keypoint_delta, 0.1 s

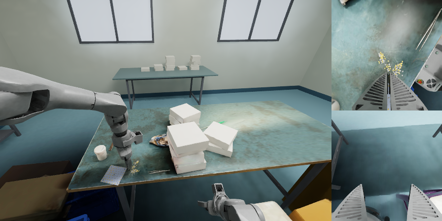R 249 848 395, -1 87 50, 100 0 1, 119. L -203 631 474, 0 100 1, 56 0 -83, 4. Base. Camera 655, 0 50 86, 100 0 0

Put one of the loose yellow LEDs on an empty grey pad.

R500500500495500500504500500 L498506496502499493496499500 B500500500
